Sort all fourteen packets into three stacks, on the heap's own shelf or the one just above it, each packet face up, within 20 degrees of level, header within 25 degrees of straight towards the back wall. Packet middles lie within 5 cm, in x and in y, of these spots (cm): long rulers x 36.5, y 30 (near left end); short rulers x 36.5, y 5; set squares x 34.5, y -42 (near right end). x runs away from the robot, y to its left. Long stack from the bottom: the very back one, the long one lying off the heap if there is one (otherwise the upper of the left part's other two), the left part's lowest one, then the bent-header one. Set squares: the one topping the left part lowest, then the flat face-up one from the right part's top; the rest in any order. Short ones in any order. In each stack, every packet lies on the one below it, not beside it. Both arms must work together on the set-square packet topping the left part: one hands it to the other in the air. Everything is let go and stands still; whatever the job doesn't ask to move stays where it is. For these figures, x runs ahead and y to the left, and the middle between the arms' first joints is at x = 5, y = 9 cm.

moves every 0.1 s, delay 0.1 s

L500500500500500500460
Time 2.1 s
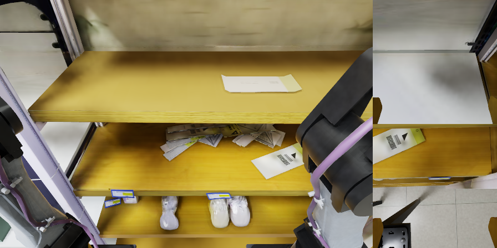C541 R603580315503589546600498497093 L375578359500556583600499500093

L500500500500500500460
L500500500500500500476
hold
hold
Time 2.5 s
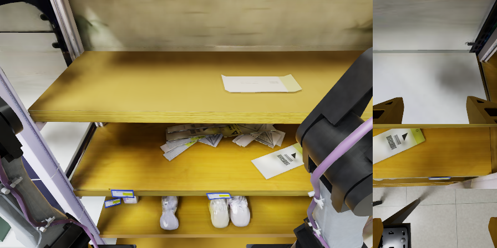C541 R603580315503589546600498497093 L375578359500556583600499500052

hold
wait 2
L503502485497499502500
L507504471494499504500
L511505458492498505500
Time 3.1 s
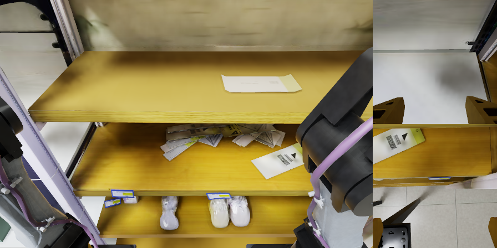C541 R603580315503589546600498497093 L375579358500557582600500500051

L516501451491498506500
L520500450491499507500
L519502460492501505500
L519506462491501503500
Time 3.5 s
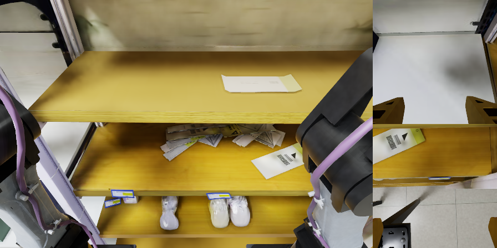C541 R603580315503589546600498497093 L376579344492562578600508504051

L519507463491501502500
L521508459490500502500
L522506457490500503500
L523505459490500502500
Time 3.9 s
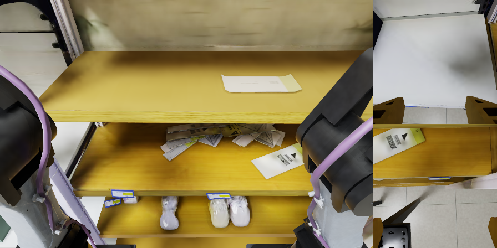C541 R603580315503589546600498497093 L378581333487567573599513505051

L524505461491501501500
L529505461490501500500
L533504459489501500500
L533503466491502499500
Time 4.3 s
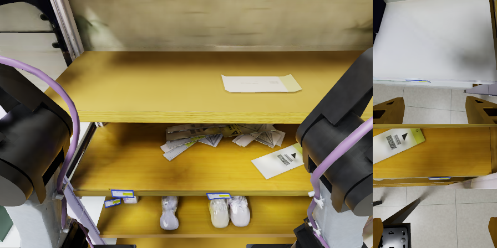C541 R603580315503589546600498497093 L381581320481573566598519507051

L539503470490503501500
L545504472489503502500
L546503474489503502500
L550503479488503505500
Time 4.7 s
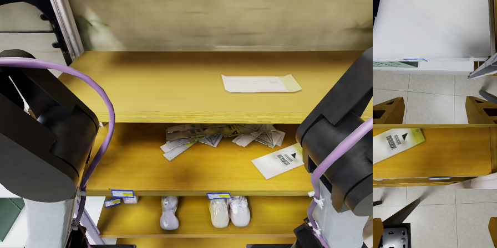C541 R603580315503589546600498497093 L389581310475578558596526505051

L553507485487504506500
L550509489488504504500
L550511495488505504500
L549516499487506504500
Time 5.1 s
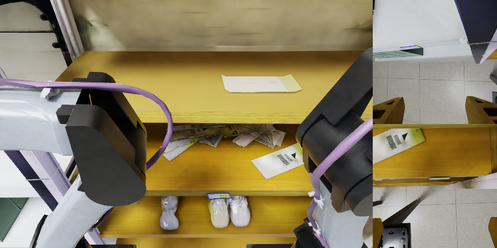C541 R603580315503589546600498497093 L401581305466581548592540499051

L544517501489506502500
R501515500505499501500 L539514504492507498500
R502529501511497502500 L532511505494506495500
R502536502514496503500 L529512506496505493500
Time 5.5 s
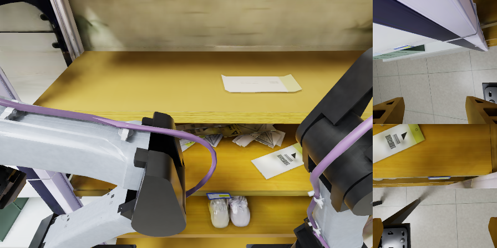C541 R603583314502589546600500496093 L412584307463582543587547486051

R503534511518493500500 L530509507497506493500
R505533519520491498500 L530507507497505492500
R504532521520491498500 L529507507497506491500
R504530525520491498500 L526506504497504490500
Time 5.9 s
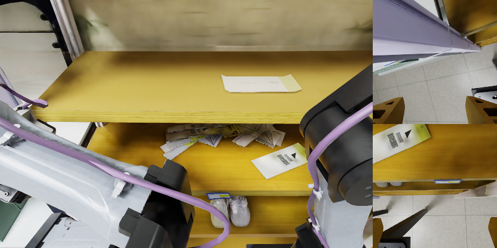C541 R602595315496583555600506499093 L419585311470584545586544474051

R503528530521491497500 L523505502497502491500
R502524531520491498500 L521505501497501492500
R499520536521490498500 L522504501497503492500
R498517541522490498500 L521504499497502492500
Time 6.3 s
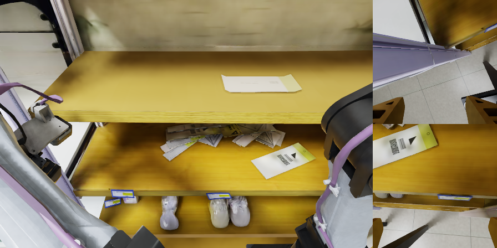C541 R601609321488573567599509508093 L426586316483586547585538463051

R497513538520491498500 L518504498498501493500
R497507541521491499500 L519504497497502493500
R498501545522491500500 L521505497497504493500
R497497539520492501500 L519505496497503494500
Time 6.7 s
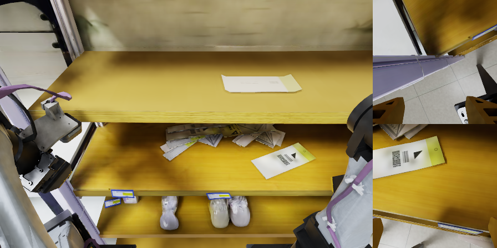C541 R599615332481563575598505521093 L431586318490587548584533457051

R495493540520492503500 L521507495497504494500
R493489543521491504500 L525508495497505493500
R492489537518492504500 L522507495497505494500
R494490524514496504500 L525508496498506493500
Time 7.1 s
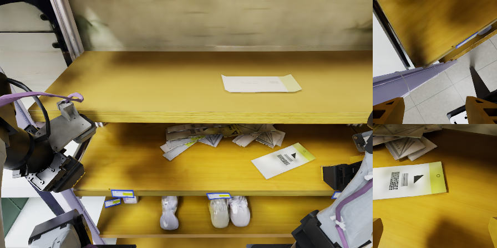C541 R598616344472551581595501532093 L439588319501588548580528446051

R498490511510499504500 L529510497498508492500
R497492506507500504500 L537512498499511491500
R496494504505500505500 L537510501501510491500
R495494503504500505500 L537509505503507491500
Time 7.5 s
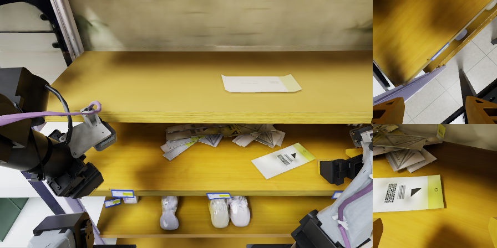C541 R598615348471546584594499533093 L450592318517589542570519431051

R494495503504499505500 L536507508504504490500
R495496502504499504500 L526503509504499492500
R496498501502499503500 L527500512505497491500
R497499501 L533500512505499490500
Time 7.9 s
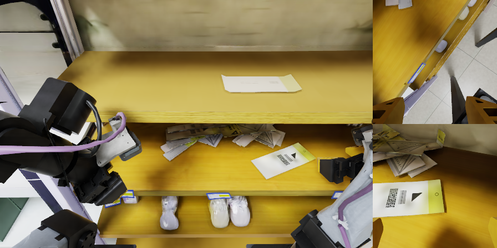C541 R597614348470543585594500533093 L462596317530587538560513421051

R498500500 L535501511505501490500
R498500500 L538502512504500490500
L541502515504499490500
L546502514504500489500
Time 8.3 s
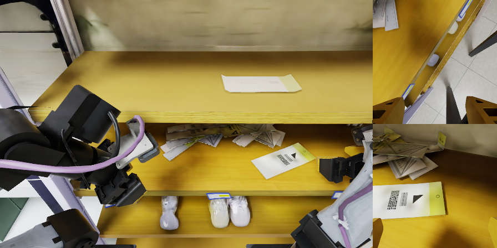C541 R597614349469541586594501534093 L473598318540584536555510417051

L534499514505498491500
L535497515506498490500
L538498516507498490500
L546502514506500490500
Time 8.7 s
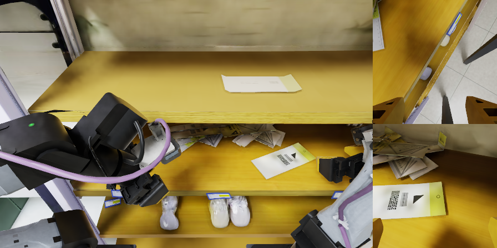C541 R597614349469542585594501534093 L484600319547581535552507415051

L538501513505499491500
L539499515507499489500
L542498516508499488500
L547500516508500488500
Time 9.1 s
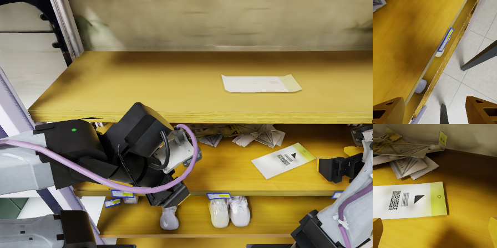C541 R597614348468542585594502534093 L495605321551579535550506413051

L550502516508500488540
L551501517509500487540
L552499517509500486523
L543492515509499486500
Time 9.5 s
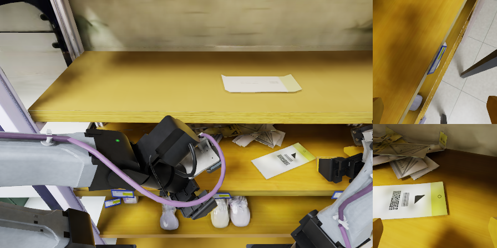C541 R597614348468542585594502534093 L508611323555576535547507412091

L543492515509498485500
L546493513509499485500
L549498513508499485500
L550499514507499485500
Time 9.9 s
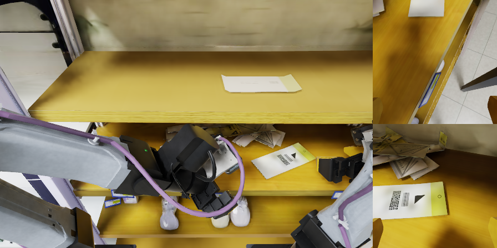C541 R597614348468542585594502534093 L520615326561570537545507411092

L552494517507499483500
L555490519507500481500
L546481516507499482500
L548478520506500481500
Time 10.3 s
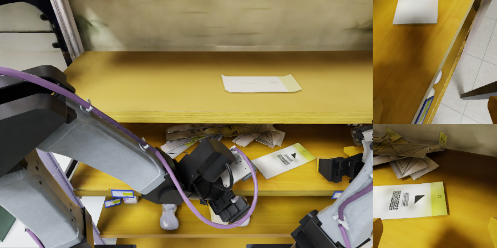C541 R597614348468542585594502534093 L530623329564567538545507411092

L549480523505501482500
L552488528504502483500
L539488520504503486500
L533487524503503486500
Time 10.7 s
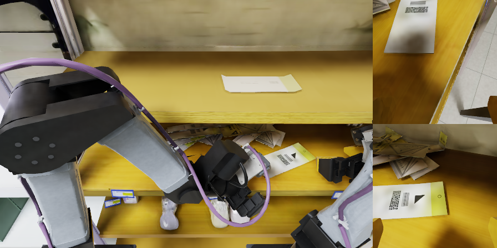C541 R597614348468542585594502534093 L541625334570560539545505411092

L530485525503503487500
L531488528503504487500
L524489521503504490500
L520489517503504491500
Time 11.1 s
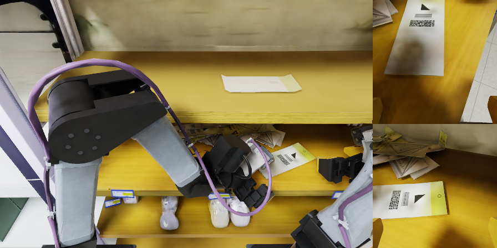C541 R597614348469542585594502534093 L547627340574555538545502410092

L519488516504504491500
L518488517504503492500
L516489516503503493500
L514488514503503493500
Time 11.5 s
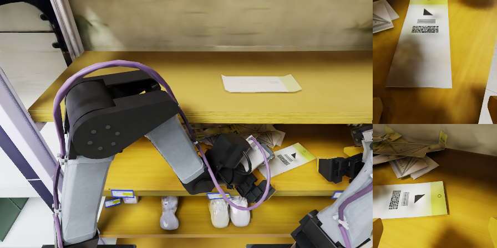C541 R597614348469542585594502534093 L549628344577553537543501410092

L514489513503503493500
L513490513503503493500
L512491514503502494500
L512490513503502494500
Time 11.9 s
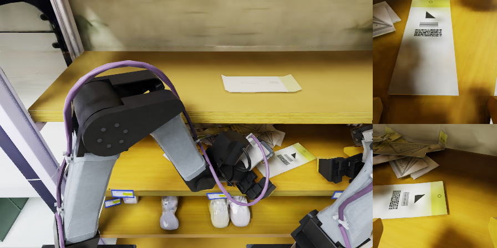C541 R597614348469542585594502534093 L550628346578552536542500409092

L512488511504502494500
L511488509504502494500
L510488508503502495500
L509489508503502495500
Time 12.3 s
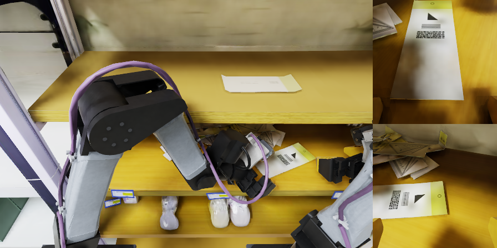C541 R597614348469542585594502534093 L551628347578551536542499409092

L509489508503501495500
L509489507503501495500
L508490506503501496500
L505493504502501497500
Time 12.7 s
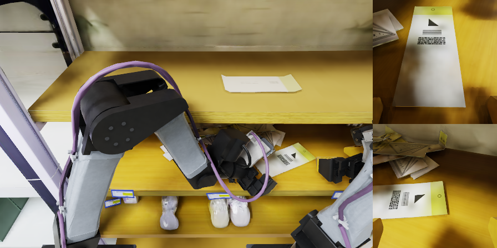C541 R597614348469542585594502534093 L552627348580548536541500409092

L502497502
hold
hold
hold
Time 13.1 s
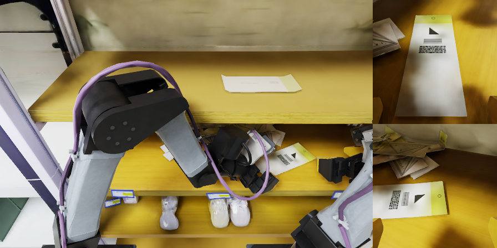C541 R597614348469542585594502534093 L553625349581546536540500408092

hold
L505501503
L511502507
L515503509499501501500
L513506508
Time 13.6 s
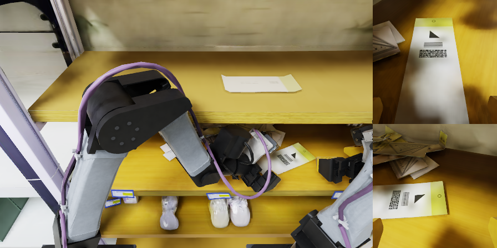C541 R597614348469542585594502534093 L556625351582544536540500408092

L507509505498502503500
L501515502498501504500
L497518499497501505500
L497518498498500505500
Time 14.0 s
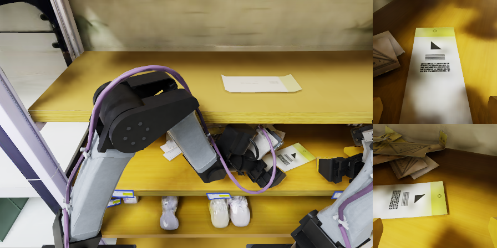C541 R597614348469542585594502534093 L560625353583543535539500408092

L497514498498500504500
L498512499498500503500
L498510499
L498510499
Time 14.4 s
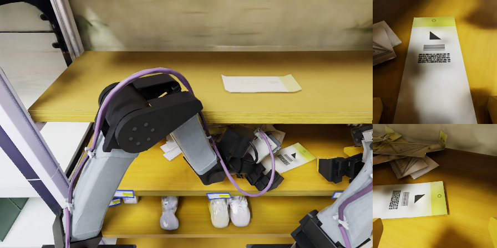C541 R597614348469542585594502534093 L559629353582545535539500408092

L499507500
L499504500
L499503500
L499503500
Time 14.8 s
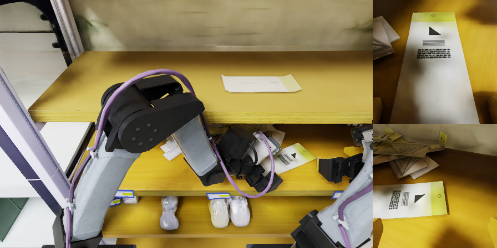C541 R597614348469542585594502534093 L559630353582546534539500408092

L499503500
L499503500
L499503500
L499503500
L499503500
L499503500
L499503500
L499503500
L499502500
L499502499
L499503499
L499502500
L499502500
L499502500
L499502499
L499502500
L499502500
L499502500
L499502500
L499502500
L499502500
L499502500500500501475
L499502500500500500475
L499502499500500500486
L499502499500500500494
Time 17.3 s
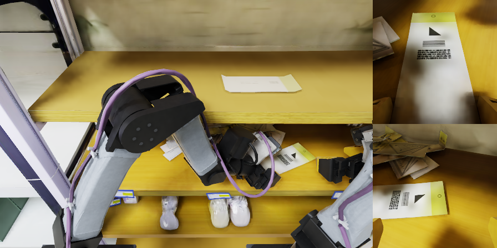C541 R597614348469542585594502534093 L559630353582546534538500408073

L498502499500500500494
L499502500500500500494
L499502499500500500504
L499502499
L497496499501500498500
L496489498502500496500
L495484498503500494500
L495478498503500492500
L496478498503500493500
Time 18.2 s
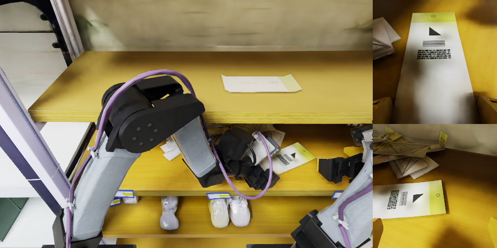C541 R597614348469542585594502534093 L558630352583544535539500408073

L498479499503500494500
L500479499502500495500
L500480500502500496500
L500479500502501496500
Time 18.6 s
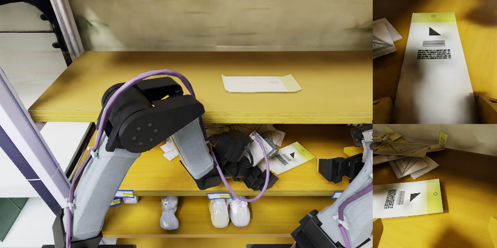C541 R597614348469542585594502534093 L557630352583543535539500408073

L500479500502501496500
L501480500502501496500
L504480501502501495500
L505483501502501496500
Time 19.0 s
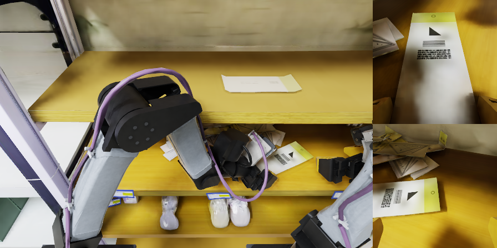C541 R597614348469542585594502534093 L556628352583542536539500408073

L504489500502501497500
L503494500
L503496500
L503496500
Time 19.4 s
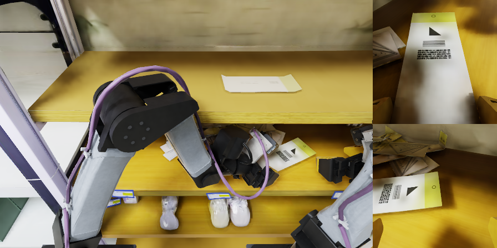C541 R597614348469542585594502534093 L557626352584541536539500408073

L502496501
L502496501
L502496501
L502496501
L502497501
L502497501
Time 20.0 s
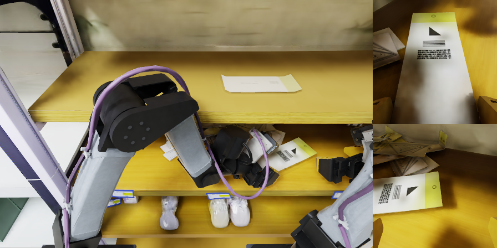C541 R597614348469542585594502534093 L557625352585540535539500408073

L501498501
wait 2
L500497498500499499500
L499495496499499498500
L497490492498497496500
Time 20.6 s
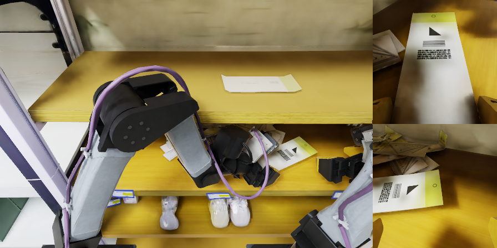C541 R597614348469542585594502534093 L557625352585539536539500408073

L495486487498496495500
L490484483496494493500
L489484480494493492500
L487486479491491491500
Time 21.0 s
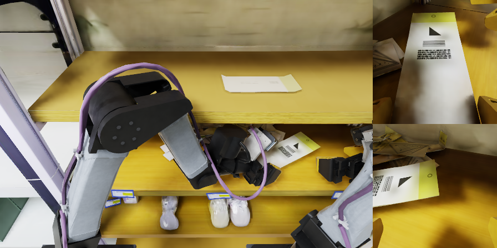C541 R597614348469542585594502534093 L556619349587534536540496408073

L485486482489490491500
L482489485486489490500
L481491488483488489500
L480495491480487489500
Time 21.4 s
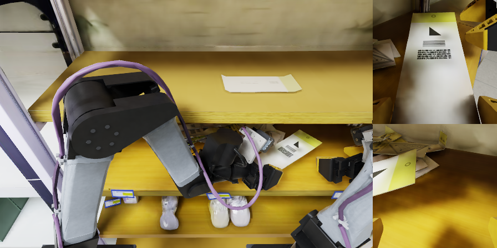C541 R597614348469542585594502534093 L552614343588529538544483412073

L480498492477487489500
R489500500498504506500 L480498493476488489500
R478499500495508511500 L480498494475488489500
R470501500493511516500 L480497494475488488500
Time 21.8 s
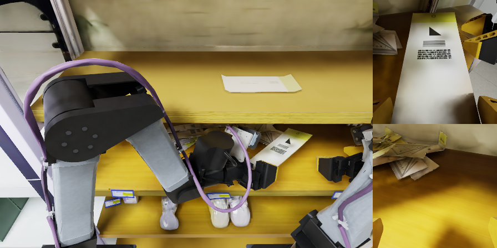C541 R595613349469542585594504533093 L547611341587527541549461422073

R469504501491513518500 L479496494475488488500
R474507502491515520500 L478497494475489488500
R476507502491516521500 L479496495476489487500
R478505501491518521500 L479497496475489487500
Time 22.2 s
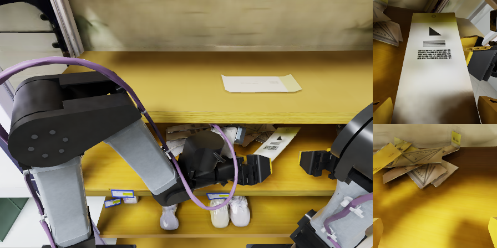C541 R583612349469543585595521524093 L542607338587524542547438437073

R478503501492518520500 L478499497475489487500
R478501501493518521500 L477500498475488488500
R478501501494519521500 L478501499475488488500
R480501501494520523500 L479503500475488488500
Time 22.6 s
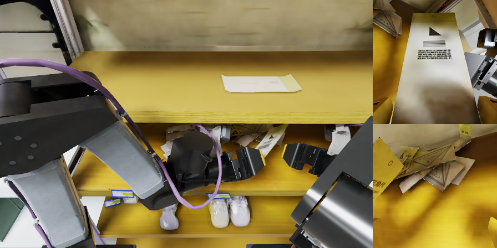C541 R573611349471543586591539511093 L537604336588521543540419457073

R482502501495520523500 L479506501475489489500
R487501503495521524500 L478506501474489489500
R489501505496522525500 L477505502474488488500
R492499507496523525500 L477503502474488487500
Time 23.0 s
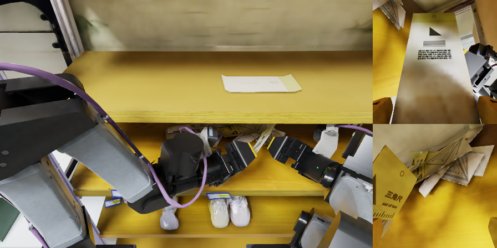C541 R563609349473541587582557499093 L533602335588518544530407479073

R495498509497524525500 L476505502474488488500
R497496510497524525500 L476505502475489488500
R498495511498524524500 L476505502475489488500
R495495510498523525500 L476510503475488489500
